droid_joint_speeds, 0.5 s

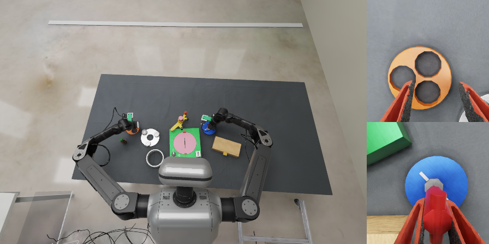R joints 27 149 -91 -11 -73 -10, 505 -177 77, 6 17 -98, 94 -34 0, 22. L joints -21 127 -79 34 65 -62, 498 389 59, 35 5 -94, 11 -99 -1, 50. Camera 78 5 1225, 37 1 -93, 3 -100 0

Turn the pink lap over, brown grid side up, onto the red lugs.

[0.01, 0.04, -0.16, 0.17, -0.03, -0.78, 0.99, 0.00, 0.00, 0.00, 0.00, 0.00, 0.00, 0.49]
